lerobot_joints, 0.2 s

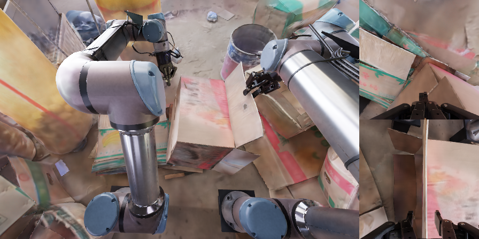R joints -90 -92 -104 -82 113 0, 456 -281 420, -11 39 -91, 5 92 39, 40. L joints -90 -130 -67 -101 82 148, 611 88 285, -48 -14 -86, 53 -83 -16, 0. Camera 82 0 945, 42 3 -91, 3 -100 -1
{"right_j1.pos": -90.4, "right_j2.pos": -91.5, "right_j3.pos": -104.2, "right_j4.pos": -81.8, "right_j5.pos": 113.2, "right_j6.pos": 0.3, "right_grip.pos": 46, "left_j1.pos": -89.5, "left_j2.pos": -130.3, "left_j3.pos": -67.1, "left_j4.pos": -101.3, "left_j5.pos": 82.2, "left_j6.pos": 148.2, "left_grip.pos": 0}

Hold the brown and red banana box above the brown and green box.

{"right_j1.pos": -89.4, "right_j2.pos": -91.7, "right_j3.pos": -106.9, "right_j4.pos": -78.5, "right_j5.pos": 113.3, "right_j6.pos": 1.3, "right_grip.pos": 0, "left_j1.pos": -89.5, "left_j2.pos": -130.3, "left_j3.pos": -67.1, "left_j4.pos": -101.3, "left_j5.pos": 82.2, "left_j6.pos": 148.2, "left_grip.pos": 0}
